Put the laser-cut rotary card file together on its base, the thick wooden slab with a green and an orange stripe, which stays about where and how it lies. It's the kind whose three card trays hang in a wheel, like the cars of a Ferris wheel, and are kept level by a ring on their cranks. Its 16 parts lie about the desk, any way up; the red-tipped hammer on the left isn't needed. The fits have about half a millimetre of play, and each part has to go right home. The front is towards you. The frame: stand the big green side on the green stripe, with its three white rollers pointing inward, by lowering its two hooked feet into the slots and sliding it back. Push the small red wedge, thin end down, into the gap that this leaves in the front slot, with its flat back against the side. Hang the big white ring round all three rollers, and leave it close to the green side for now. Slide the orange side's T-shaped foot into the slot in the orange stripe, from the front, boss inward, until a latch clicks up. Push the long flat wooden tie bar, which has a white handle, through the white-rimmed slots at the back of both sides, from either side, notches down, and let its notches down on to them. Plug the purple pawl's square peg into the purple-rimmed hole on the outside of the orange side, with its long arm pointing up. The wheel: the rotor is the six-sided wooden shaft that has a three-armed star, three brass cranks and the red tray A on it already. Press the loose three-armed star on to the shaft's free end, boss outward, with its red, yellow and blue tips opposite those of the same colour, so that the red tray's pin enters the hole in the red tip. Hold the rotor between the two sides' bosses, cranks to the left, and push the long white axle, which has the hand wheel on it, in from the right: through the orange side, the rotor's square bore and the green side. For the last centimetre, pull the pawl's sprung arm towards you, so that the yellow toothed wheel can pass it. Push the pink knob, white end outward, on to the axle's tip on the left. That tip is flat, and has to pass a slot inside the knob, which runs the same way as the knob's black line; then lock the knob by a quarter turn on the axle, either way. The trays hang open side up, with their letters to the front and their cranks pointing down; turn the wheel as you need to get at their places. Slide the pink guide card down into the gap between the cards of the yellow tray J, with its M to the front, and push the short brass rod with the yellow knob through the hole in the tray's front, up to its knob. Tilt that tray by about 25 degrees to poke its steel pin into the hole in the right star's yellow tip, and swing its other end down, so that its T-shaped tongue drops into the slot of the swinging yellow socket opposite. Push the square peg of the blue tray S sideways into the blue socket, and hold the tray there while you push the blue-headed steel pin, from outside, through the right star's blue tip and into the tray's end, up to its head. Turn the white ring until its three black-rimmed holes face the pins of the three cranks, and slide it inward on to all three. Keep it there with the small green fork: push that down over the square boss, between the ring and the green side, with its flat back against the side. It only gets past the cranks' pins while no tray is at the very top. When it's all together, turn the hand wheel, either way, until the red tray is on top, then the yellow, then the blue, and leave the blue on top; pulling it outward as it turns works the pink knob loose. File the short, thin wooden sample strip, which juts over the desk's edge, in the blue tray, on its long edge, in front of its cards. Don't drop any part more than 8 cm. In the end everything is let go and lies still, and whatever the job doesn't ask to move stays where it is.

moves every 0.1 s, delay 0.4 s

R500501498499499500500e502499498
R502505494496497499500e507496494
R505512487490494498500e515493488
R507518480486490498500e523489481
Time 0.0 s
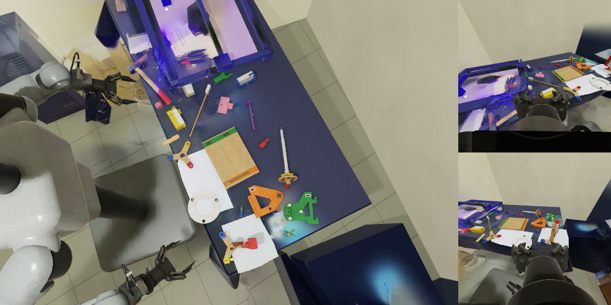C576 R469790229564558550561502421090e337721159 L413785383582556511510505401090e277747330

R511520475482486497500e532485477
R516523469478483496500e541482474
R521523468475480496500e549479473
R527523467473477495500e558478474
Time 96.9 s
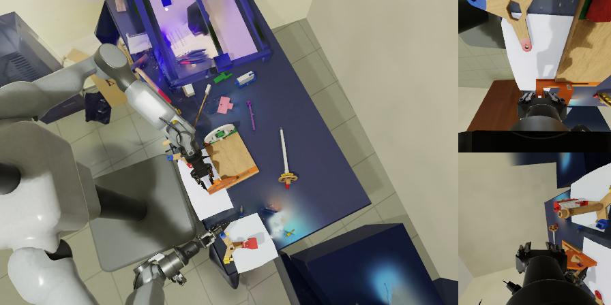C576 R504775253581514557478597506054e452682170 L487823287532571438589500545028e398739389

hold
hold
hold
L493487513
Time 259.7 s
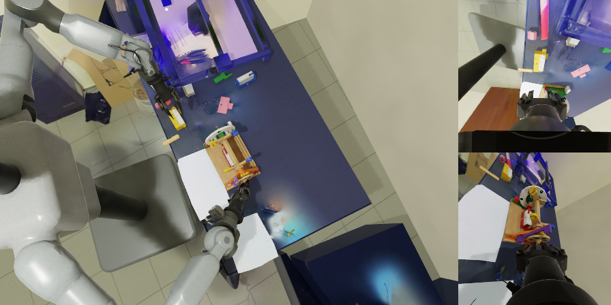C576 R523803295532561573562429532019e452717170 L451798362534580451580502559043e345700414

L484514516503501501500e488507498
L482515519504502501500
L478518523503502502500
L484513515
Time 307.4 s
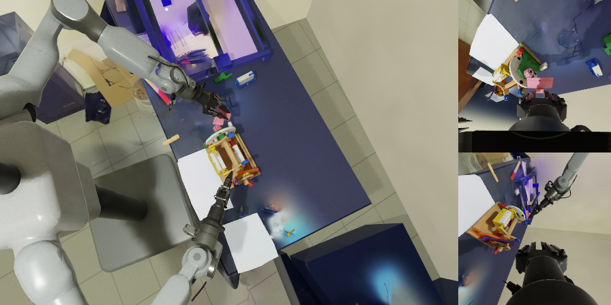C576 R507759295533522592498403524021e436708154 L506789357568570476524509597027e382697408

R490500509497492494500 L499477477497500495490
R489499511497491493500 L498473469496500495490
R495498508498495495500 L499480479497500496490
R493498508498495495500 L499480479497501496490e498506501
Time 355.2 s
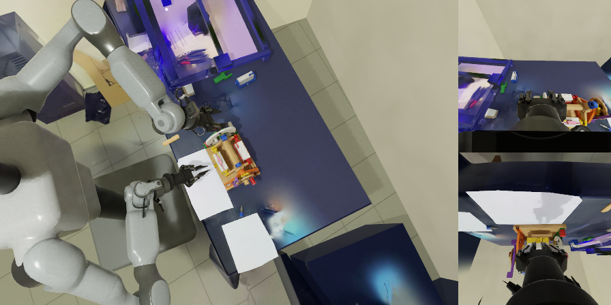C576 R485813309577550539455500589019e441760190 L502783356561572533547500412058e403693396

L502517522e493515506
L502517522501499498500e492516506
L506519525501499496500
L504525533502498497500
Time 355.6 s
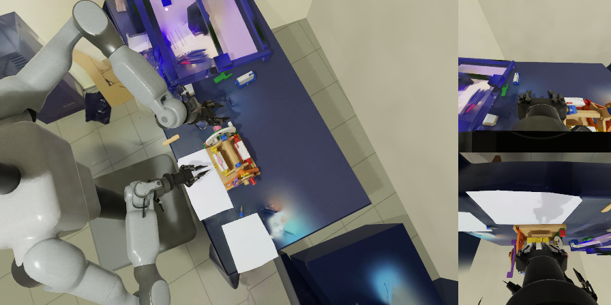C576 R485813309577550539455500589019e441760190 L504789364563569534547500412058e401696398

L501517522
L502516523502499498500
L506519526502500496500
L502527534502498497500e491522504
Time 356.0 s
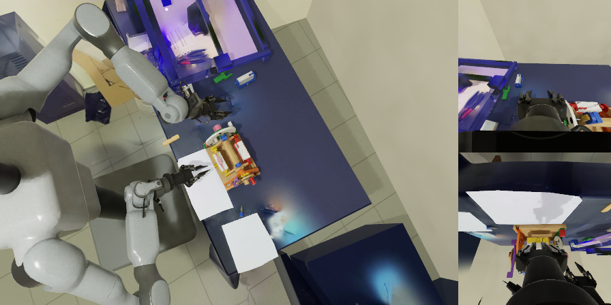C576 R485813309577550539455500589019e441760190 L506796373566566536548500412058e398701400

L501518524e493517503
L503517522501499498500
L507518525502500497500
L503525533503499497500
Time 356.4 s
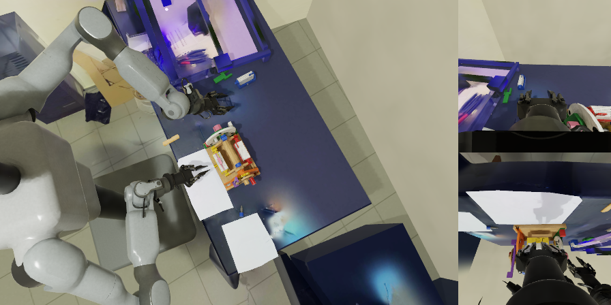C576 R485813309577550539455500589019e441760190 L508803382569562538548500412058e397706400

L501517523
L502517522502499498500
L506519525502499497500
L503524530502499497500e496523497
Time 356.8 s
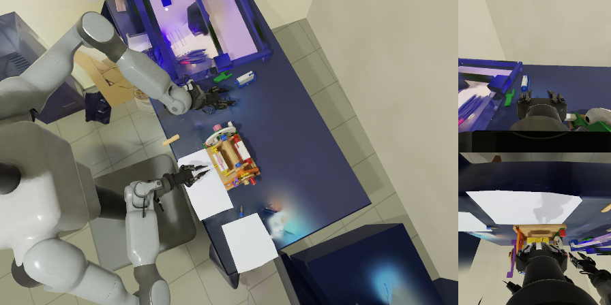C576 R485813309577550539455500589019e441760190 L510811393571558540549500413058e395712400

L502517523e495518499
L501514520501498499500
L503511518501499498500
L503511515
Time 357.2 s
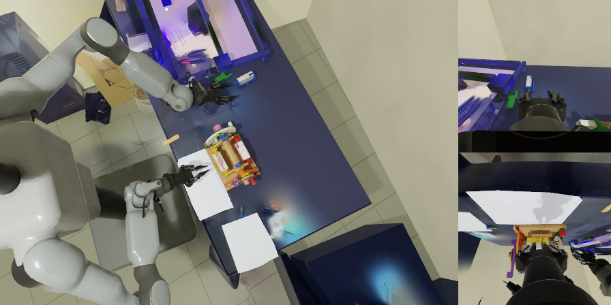C576 R485813309577550539455500589019e441760190 L512817400573554541549500413058e395717400

L501510514501499499500
L502507511502499499500
L501507507
L501506506501500499500
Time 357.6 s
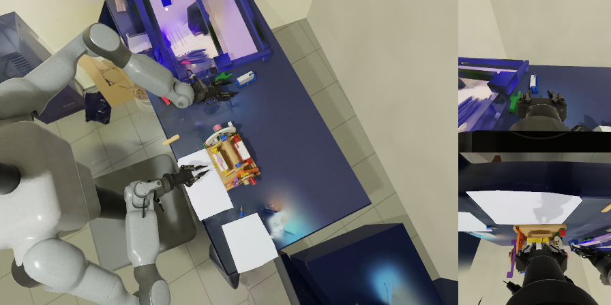C576 R485813309577550539455500589019e441760190 L513822408574552542550500413058e394722399

L500505506
L499506505
L500505505
L501505505
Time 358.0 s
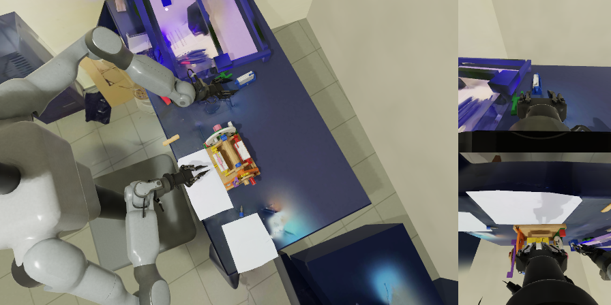C576 R485813309577550539455500589019e441760190 L514825412575550544550500414058e395724398

L500504504
L500502502e496505500
Le496505500
L498502502
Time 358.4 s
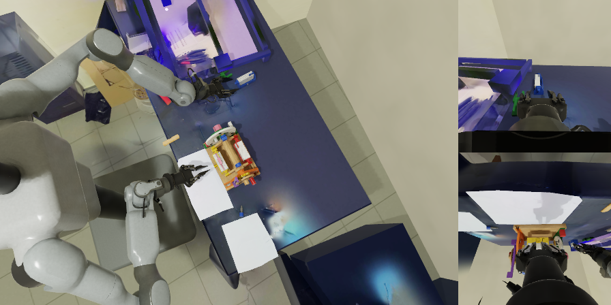C576 R485813309577550539455500589019e441760190 L514826413575550544550501413058e395726397

L498501503
L498501503
L498501502
L499501501
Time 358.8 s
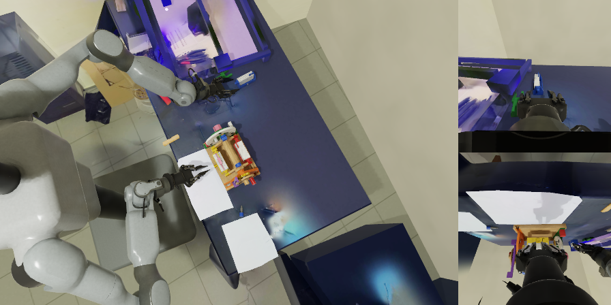C576 R485813309577550539455500589019e441760190 L515827413575550543550500413058e395727397

hold
hold
hold
hold
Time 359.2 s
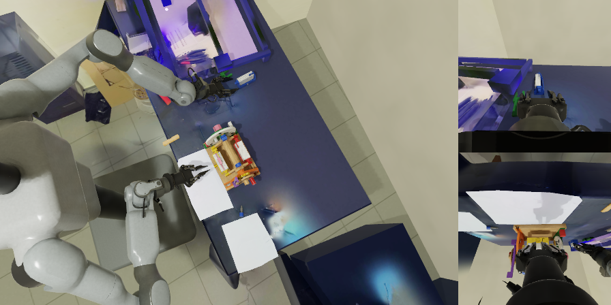C576 R485813309577550539455500589019e441760190 L514827414575550544550501414058e395727397

L506504503500500499500
L511507506
L511508507
L510505507
L506503505
L505503503
L505503502
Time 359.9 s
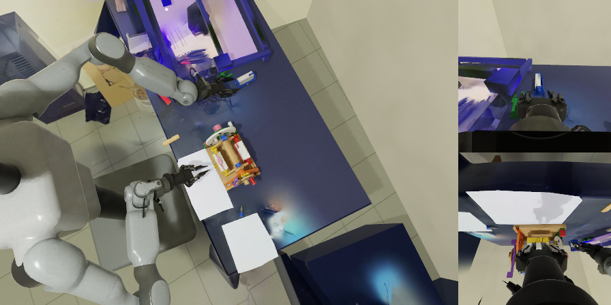C576 R485813309577550539455500589019e441760190 L517829415575549544550500413058e396729395

L505503501
L505503502
L505504501
L505503502
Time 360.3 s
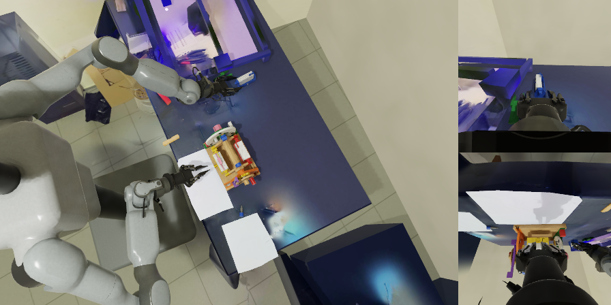C576 R485813309577550539455500589019e441760190 L519830418575549544550500414058e398731393

L504501501
L502500500500500499460
L501501499500500500460
L501501498500501500460
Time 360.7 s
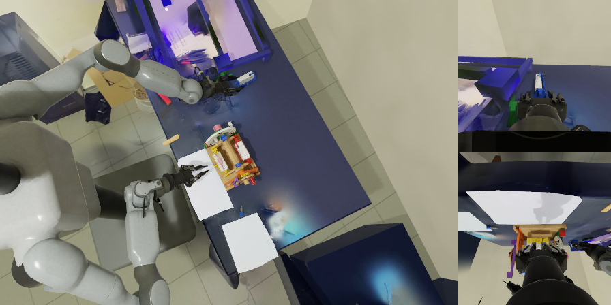C576 R485813309577550539455500589019e441760190 L521832418575549544550500414058e399732391

L501501498499501500461
L500501498499500500461
L499501499500500500461
hold
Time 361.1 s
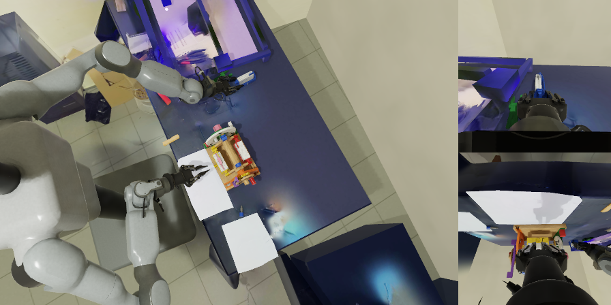C576 R485813309577550539455500589019e441760190 L521832419575549544551500414040e400733391

hold
hold
hold
L499486497500501500490
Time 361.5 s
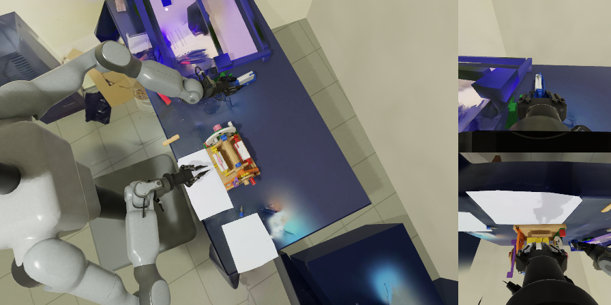C576 R485813309577550539455500589019e441760190 L522832419576549544550500414040e400732391

L499470495500502500490
L501459483500509499490
L501459469500516499490
L496466461499518500490
L496466460499518499490e475481519
L497465461500519499490e475485516
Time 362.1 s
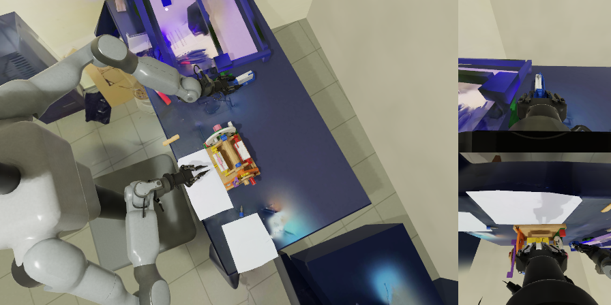C576 R485813309577550539455500589019e441760190 L520826417577549541547501412040e397728395

L497465462499518499490
L498463462499518498490
L498463462500518498490
L496466464500518499490
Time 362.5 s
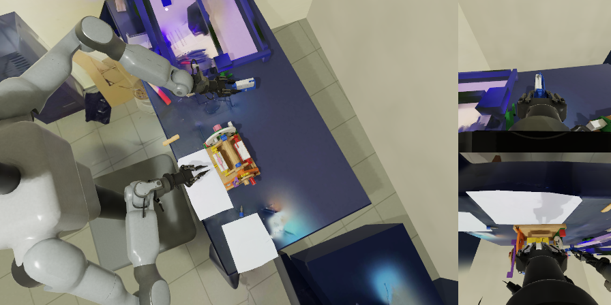C576 R485813309577550539455500589019e441760190 L518813402584550520523501403040e389718403

L497465464500518499490
L497465465500517499490e488490505
L496465465500517499490e489493504
L497463464500518498490
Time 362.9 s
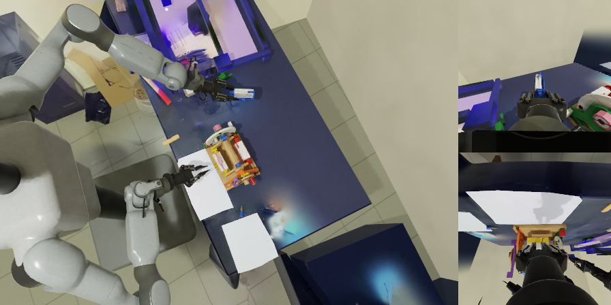C576 R485813309577550539455500589019e441760190 L516801385587549496496499400040e382711407

L498463465500518498490
L498464466500517499490
L497467465500517499490
L498473464500518498490e507497498
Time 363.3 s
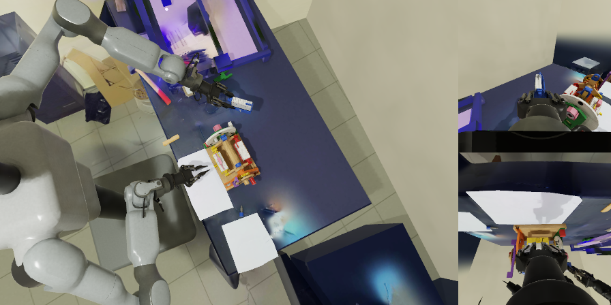C576 R485813309577550539455500589019e441760190 L513789370583549473470499405040e378706409

L498479467501517499490e510501497
L501487481500510499490
L501491478500511499490
L498496471500515499490
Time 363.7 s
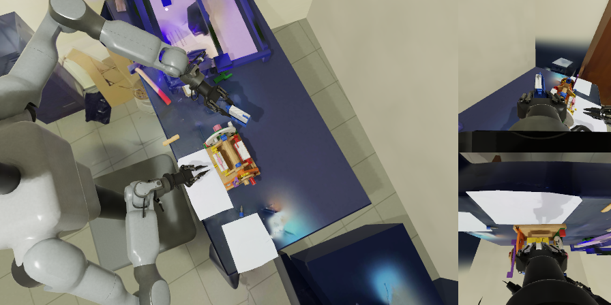C576 R485813309577550539455500589019e441760190 L510776352571549449443499418040e379702409

L501496480500510499490
L501501485500508499490
L499505481501510499490
L498506477501511499490
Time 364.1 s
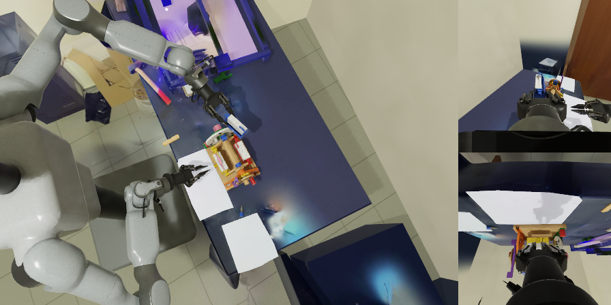C576 R485813309577550539455500589019e441760190 L508773343562549438430499429040e383702408

L501502489500506499490e508507495
L502502494500504499490e506508496
L501501491500505499490
L501500488500506499490
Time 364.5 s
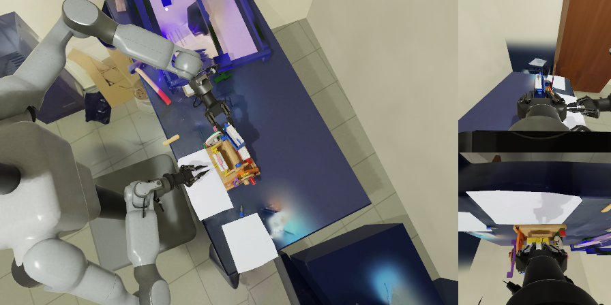C576 R485813309577550539455500589019e441760190 L507775333552548430420499440040e389703405

L502500491500504499490
L502500494500503499490
L502500495500503500490
L502500495500503500490
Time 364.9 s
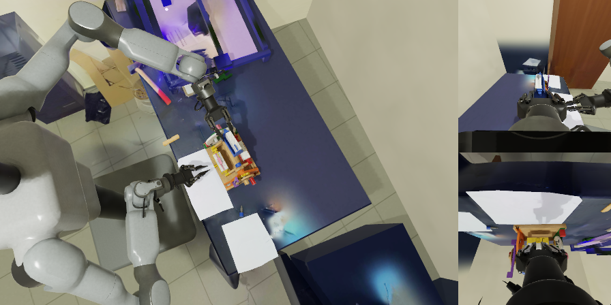C576 R485813309577550539455500589019e441760190 L506777329546548425415500447040e393705403

L502500496
L501500496500502499490
L501500496
L502499498
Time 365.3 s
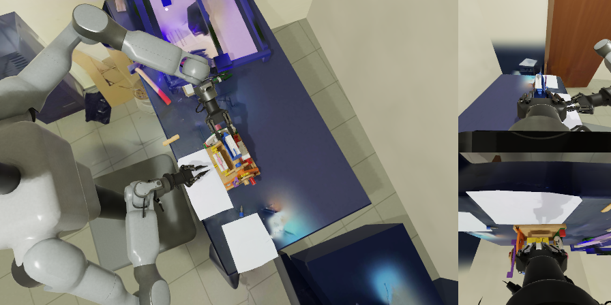C576 R485813309577550539455500589019e441760190 L506778326542548423412499452040e395706401

L503498500
L503498500
L503498500
L502498500
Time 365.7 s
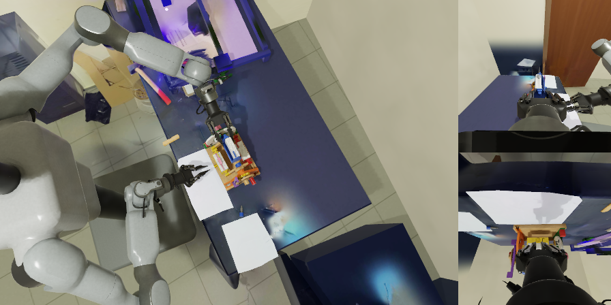C576 R485813309577550539455500589019e441760190 L505778324540548422411499454040e397706400

L501498500
L501498500
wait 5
L500514500
L500526501
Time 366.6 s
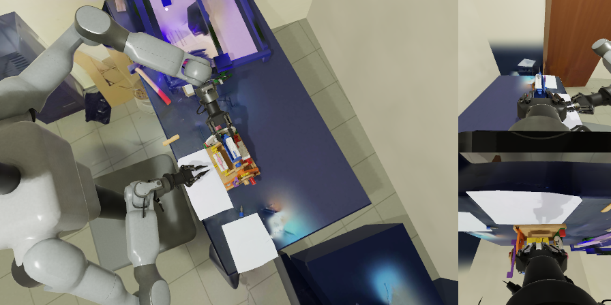C576 R485813309577550539455500589019e441760190 L506778324540548422411500454040e397707400

L498525501500499502490
L499520499
L502517497
L500515496
L500514500e500511499
L500512501e499511499
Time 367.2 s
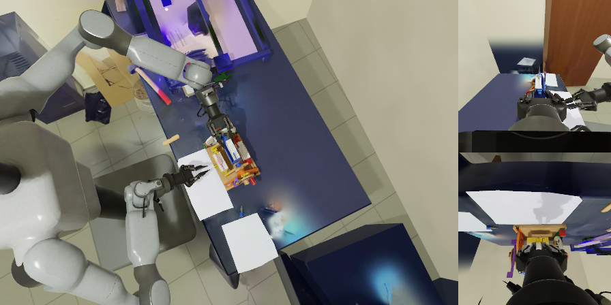C576 R485813309577550539455500589019e441760190 L506785324541548422411500454040e398710399

L499513500
L499511500
L500509500
L499506500
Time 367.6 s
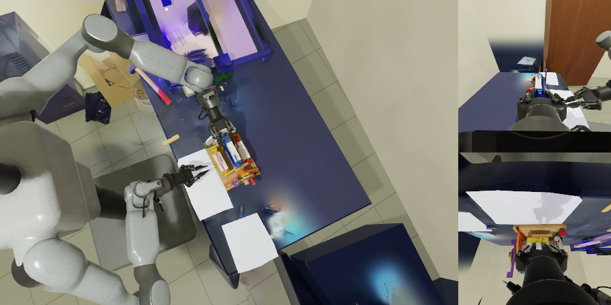C576 R485813309577550539455500589019e441760190 L507789323541548422412500453040e399713398

L498503500
L497502502
L497502503
L497502504
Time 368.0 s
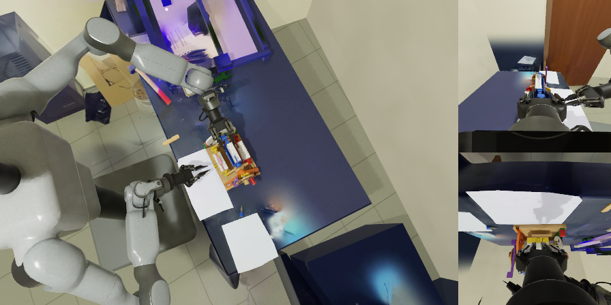C576 R485813309577550539455500589019e441760190 L507793323541548422412500453040e400715397

L497503503
L497503503
L497502503
L497502504
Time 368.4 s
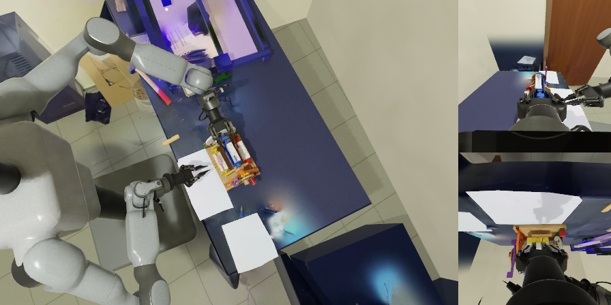C576 R485813309577550539455500589019e441760190 L506793324541548422412499453040e399715397

L497502504
L497502504
L497502504
L498503503
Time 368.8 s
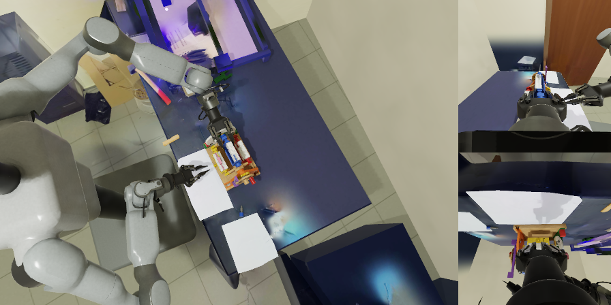C576 R485813309577550539455500589019e441760190 L506793324541548422412499453040e399715398

L498502503
L499502502
L499502502
L499502502
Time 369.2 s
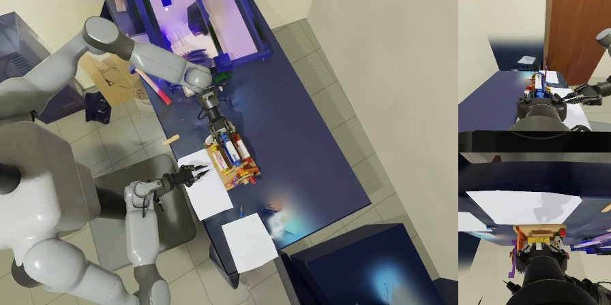C576 R485813309577550539455500589019e441760190 L506793325541548422412499453040e399715398

hold
hold
hold
hold
R508503488498493502516
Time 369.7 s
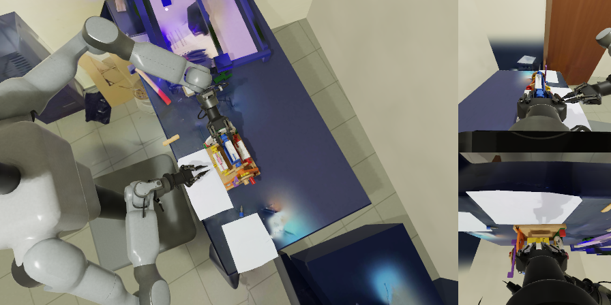C576 R485813309577550539455500589019e441760190 L505793326541548422412499453040e398715398

R516507477496486503516
R521503471495491501512
R522504470494491501500
R519505473495486503500
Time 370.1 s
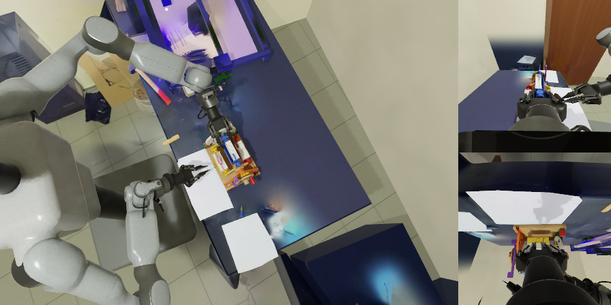C576 R484813310575551541452500588021e442758189 L505793326541548422412499453040e398715398

R522503472495491501500
R524504469495491501500
R520506472495486503500
R524505470495492500500
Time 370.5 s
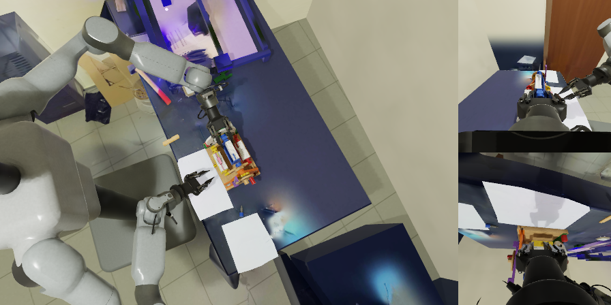C576 R488816303564557552436501577034e443745176 L505793326541548422412499453040e398715398

R524504471495492500500
R519507473494486503500
R524504473495491501500
R526502472495491501500
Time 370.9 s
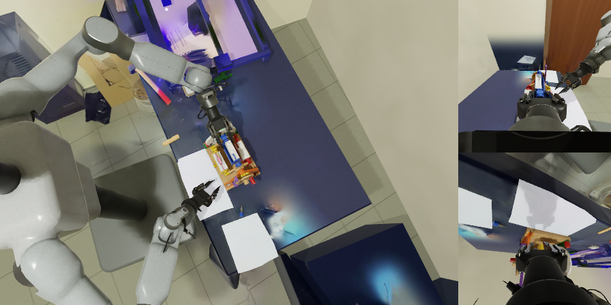C576 R495818293552562558424503565034e442732166 L505793326541548422412499453040e398715398

R519506473495486503500
R524503474496492500500
R523505474495491501500
R518507474495485503500
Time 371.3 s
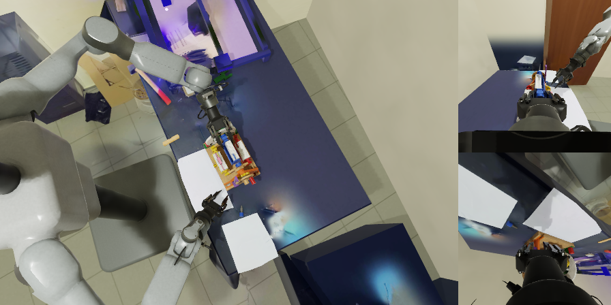C576 R500820284539568562414504551034e441724161 L505793326541548422412499453040e398715398

R524504476496491501500
R522503479496492501500
R514505481496489503500
R521504479496491501500
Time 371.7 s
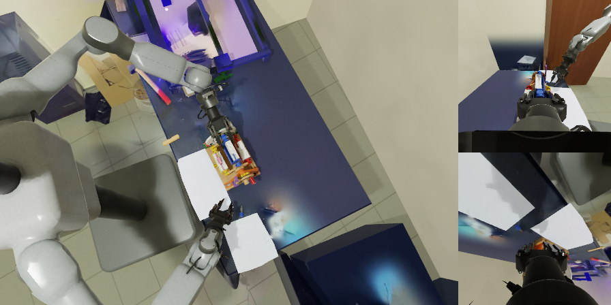C576 R505823275524573564406502533034e442721161 L505793326541548422412499453040e398715398

R515502489498495500500
R510502492498495501500
R507503491498494501500
R511502490498495500500
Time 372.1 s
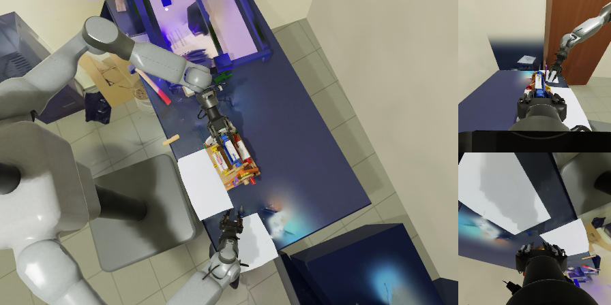C576 R513825265511577562401501517034e445720164 L505793326541548422412499453040e398715398

R508502492498496501500
R507502494499497501500
R506501495499497500500
R505502495499497500500
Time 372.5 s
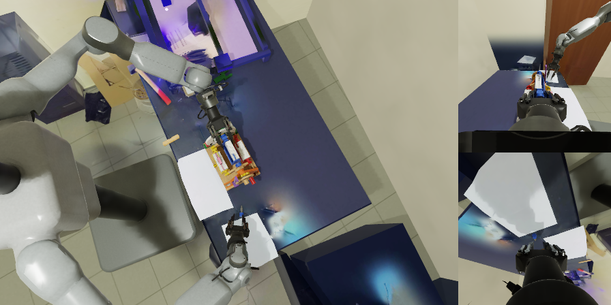C576 R516826262506579561401500510034e448721166 L505793326541548422412499453040e398715398

R505501496499497501500
R505502495499497501500
R505501497
R503501499
